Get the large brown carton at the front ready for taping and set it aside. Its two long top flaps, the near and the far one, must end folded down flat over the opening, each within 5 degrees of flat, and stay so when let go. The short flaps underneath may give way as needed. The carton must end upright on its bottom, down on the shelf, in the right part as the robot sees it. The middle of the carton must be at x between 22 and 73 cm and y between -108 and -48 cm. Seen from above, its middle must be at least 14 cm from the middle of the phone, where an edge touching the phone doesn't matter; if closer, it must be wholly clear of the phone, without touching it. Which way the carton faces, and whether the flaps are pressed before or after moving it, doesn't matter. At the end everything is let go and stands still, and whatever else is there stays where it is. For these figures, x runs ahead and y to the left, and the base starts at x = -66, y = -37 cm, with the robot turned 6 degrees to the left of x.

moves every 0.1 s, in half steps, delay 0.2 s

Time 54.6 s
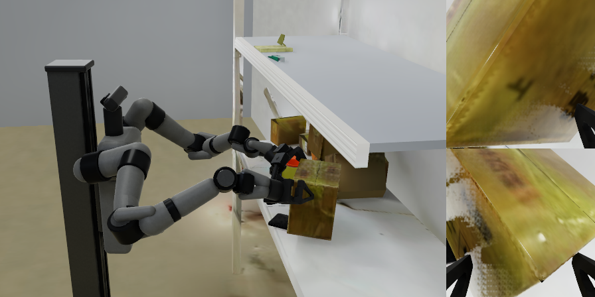C520 R559665596577542547562465430089e438666559 L567670640572549450431556455090e477670721

R505496440 L502482400498510496500
R507496440500500500500 L500484400498510498500
R507494438 L498484400498510498500
R507490438498500498500 L498482400498510496500
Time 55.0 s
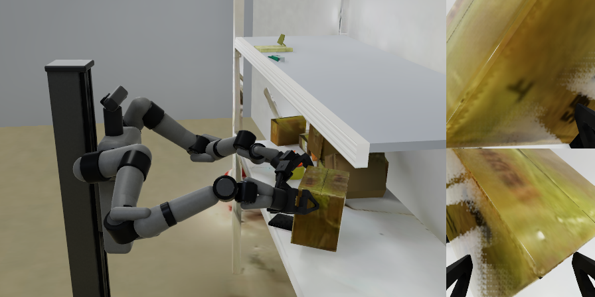C520 R560665582578542546561466428089e436665558 L570670625571549449430556456090e480667709

R509484436498502496500 L500482400498510496500
R509482436 L500482400498510496500
R509484438498500498500 L500482400498510498500
R509484444498500498500 L500480406498510498500
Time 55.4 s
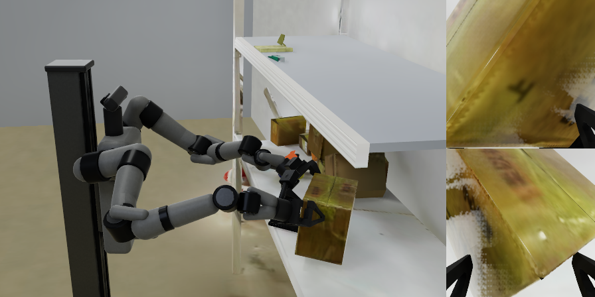C520 R562666568579543544559467427089e436664558 L573671611569549447429556458090e481663696

R507484470 L495478434498508498500
R506494476 L491488440498508498500
R506504480500498498500 L497498442498506498500
R504506484 L491496446498506498500
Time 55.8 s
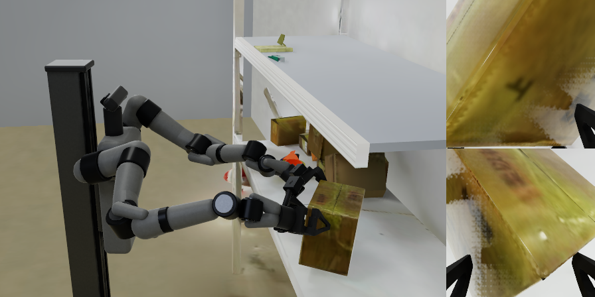C520 R563666556580543542557466426089e438662558 L575670598568548445428557460090e481658684

R504508498 L489496462498506498500
R504508506 L491500472496506496500
R502516510 L490508476498504498500
R500512510 L488502476
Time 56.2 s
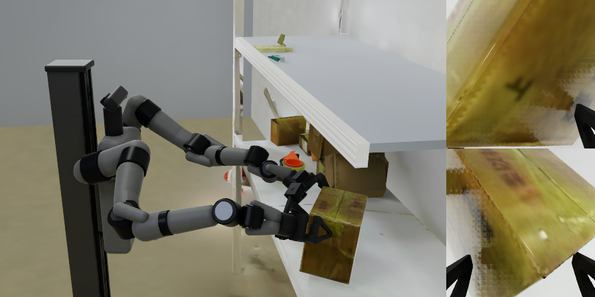C520 R564668551581543541556466425089e439662558 L576673594568549444427557461090e479656679

R500510510 L485502474498506498500
R502510510 L488502476498506498500
R502512508 L486504476498506498500
R502516510 L486508476500506498500
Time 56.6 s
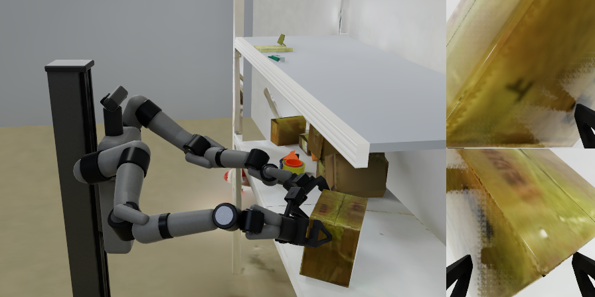C520 R564671551580543541557466425089e439664559 L576676594568548445428556460090e479657678

R500518510 L486512476500506498500
R500512512 L486510478
R500506512 L486506478
R502500512 L488502480
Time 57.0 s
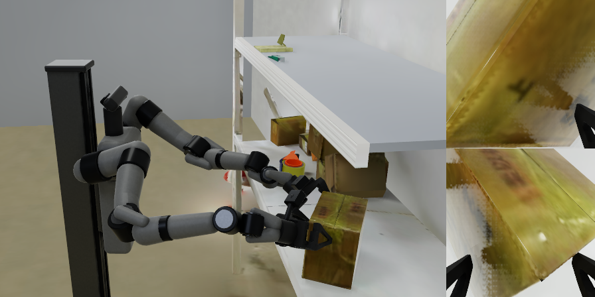C520 R564673551581543541556465425089e439665559 L576677593568547444428557461090e479658679

R502498512 L486500478
R502498512 L486500478
R500496512 L486500478
R500498512 L486500478
R502496512 L486500478
R502496512 L486500478
R500496512 L486500478
R500496512 L486498478
R502496512 L486500478
R502496512 L486500478
R500496512 L486498478
R496494500 L492496494
R492492490 L496494512
R486486480502498498500 L497488526496504502500
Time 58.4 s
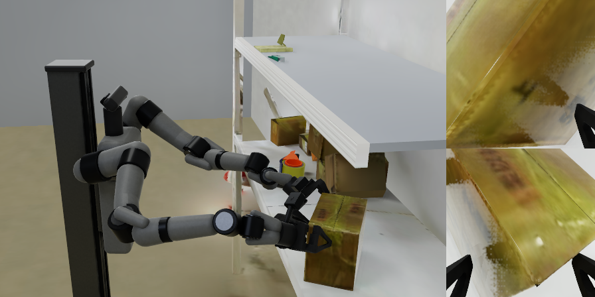C520 R564675551580543541557466425089e439665559 L576678594568547444428558461090e479658679

R479480470 L499486536496502504500
R455462461508508500500 L485474554486500510500
R433446457514512502500 L471460571478498516500
R419444456516514506500 L464450583472496519500
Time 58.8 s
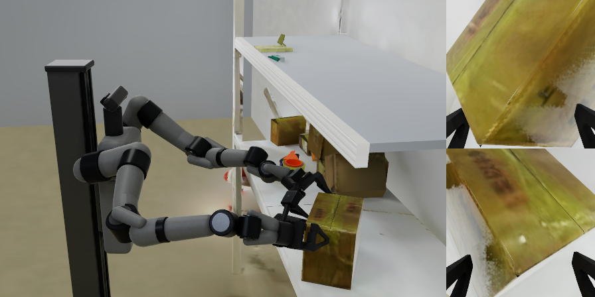C520 R560671550580539545558467425089e436665558 L573671596565544438426555461090e480661686

R415454456518516510500 L464444587468496521500
R425472463518512510500 L472452581472496517500
R439480471516510508500 L477466566478496514500
R468494485510506506500 L491494538490496512500
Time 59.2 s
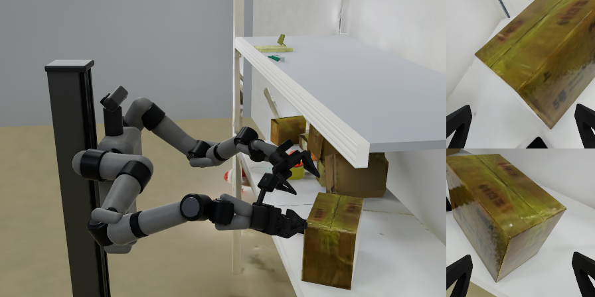C520 R545655542584534543551476418089e426666555 L563657608560536428421538453090e480669699

R490504492 L506510524498496506500
R500506496 L510516512502496504500
R500506496 L510514510
R498502494 L510512512
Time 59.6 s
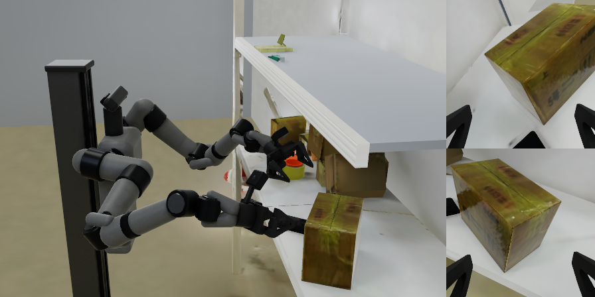C520 R539653540584533543550482415089e423669555 L560653613558532426419531450090e479673704

R498502494 L510512512
R500502496 L508510510
R500498496 L508506508
R500498496 L506502506
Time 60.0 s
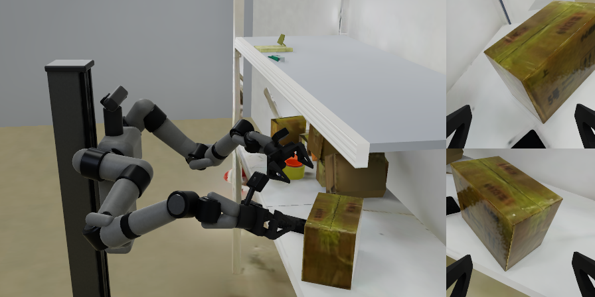C520 R539654540584533543550483415089e423669555 L560654613558533426419530450090e479673704

R500498498 L502498504
hold
hold
hold
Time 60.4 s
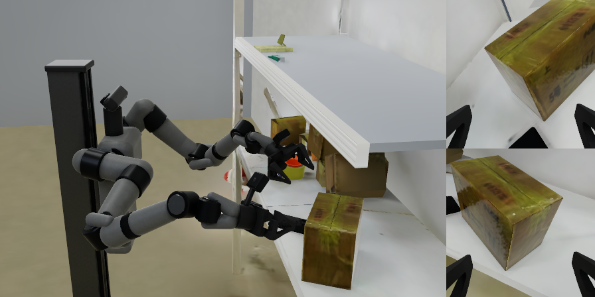C520 R539654540584533543550483415089e423669555 L561655614559534426419530449090e479674704

hold
hold
hold
hold
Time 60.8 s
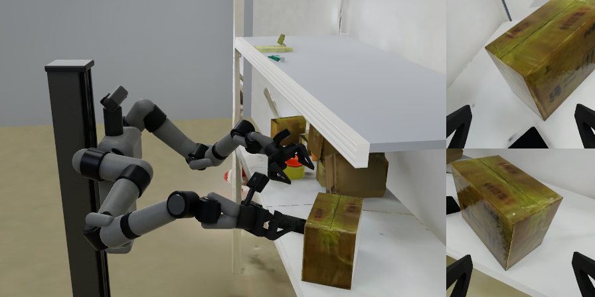C520 R539654540584534543550483415089e423669555 L561655614559534427419530449090e479674704

hold
hold
hold
hold
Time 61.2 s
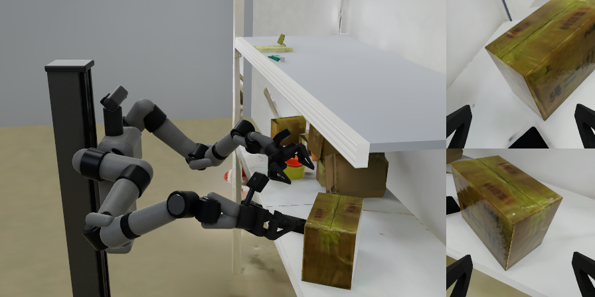C520 R539654540584533543550483415089e423669555 L561655614559534427419530449090e479674704

hold
hold
hold
hold
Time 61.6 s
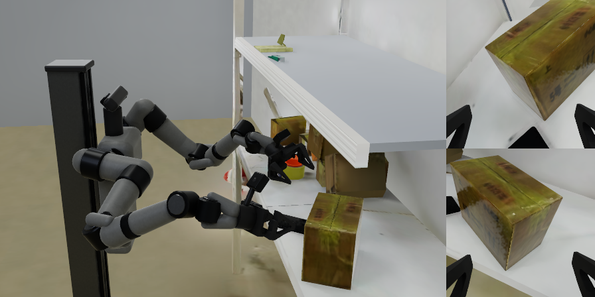C520 R539654540584533543550483415089e423669555 L561655614559534427419530449090e479674704

done
